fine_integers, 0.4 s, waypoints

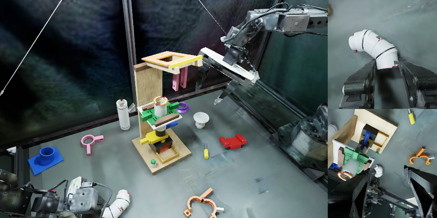R 169 -131 239, 7 37 -93, -83 -50 -26, 51. L 69 219 18, -13 -69 -71, -92 35 -17, 35. Camera -225 189 633, 67 -32 -67, -42 -91 1
16894,-13071,23901,-24377,13127,1715,5135,6948,21863,1808,13488,-21110,7491,3503

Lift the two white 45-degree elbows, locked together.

14969,-14398,22603,-26414,9116,-827,5222,9301,20293,4556,14334,-20743,8372,0
